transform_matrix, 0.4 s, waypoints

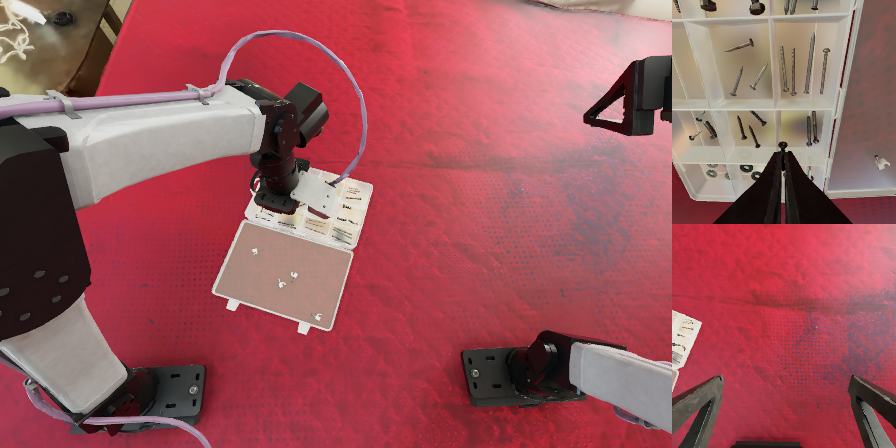R 279 -351 319, 48 0 -88, 2 -100 1, 90. L 315 78 60, 4 -1 -100, -93 35 -4, 2. Camera 50 12 562, 40 -4 -92, -5 -100 2
right matrix: 0.876 0.019 0.483 0.279 0.020 -1.000 0.003 -0.351 0.483 0.007 -0.876 0.319; gripper: 0.090
left matrix: -0.354 -0.934 0.043 0.315 -0.935 0.354 -0.012 0.078 -0.004 -0.044 -0.999 0.060; gripper: 0.002

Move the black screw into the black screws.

right matrix: 0.876 0.020 0.483 0.279 0.020 -1.000 0.004 -0.350 0.483 0.007 -0.876 0.319
left matrix: -0.353 -0.934 0.045 0.321 -0.936 0.353 -0.014 0.076 -0.003 -0.047 -0.999 0.065; gripper: 0.000
